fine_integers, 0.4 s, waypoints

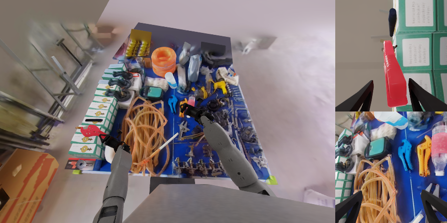R 576 -72 320, 71 35 -61, -6 -84 -55, 89. L 420 543 164, 48 88 -4, -1 -4 -100, 53. Base. Head 0 60. Camera 162 60 997, 50 0 -87, 0 -100 0
57635,-7232,31991,-24141,3701,-9795,8864,42023,54331,16350,-15782,3891,-3917,5288,0,0,0,6,10551

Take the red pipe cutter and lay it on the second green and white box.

57633,-7252,31978,-24151,3707,-9795,8974,41867,54379,16651,-15477,3854,-3989,4665,0,0,-1,0,10554
